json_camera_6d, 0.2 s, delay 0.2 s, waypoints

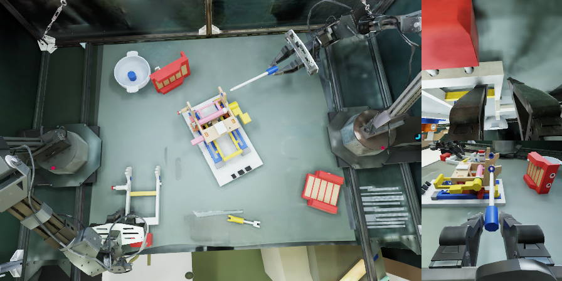R 196 -222 834, -83 50 24, -45 -86 24, 18. L -256 217 818, -1 -26 97, -100 2 0, 25. Camera 861, -1 -26 -97
{"right": {"position": [0.196, -0.222, 0.834], "rotation": [-0.325, -0.092, -0.941, -0.453, -0.859, 0.241], "gripper": 0.018}, "left": {"position": [-0.256, 0.217, 0.818], "rotation": [0.023, 0.965, 0.262, -1.000, 0.024, -0.002], "gripper": 0.025}}

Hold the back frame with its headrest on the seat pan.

{"right": {"position": [0.196, -0.221, 0.834], "rotation": [-0.325, -0.088, -0.942, -0.455, -0.859, 0.237], "gripper": 0.000}, "left": {"position": [-0.259, 0.207, 0.828], "rotation": [0.012, 0.953, 0.303, -0.999, 0.021, -0.027], "gripper": 0.026}}
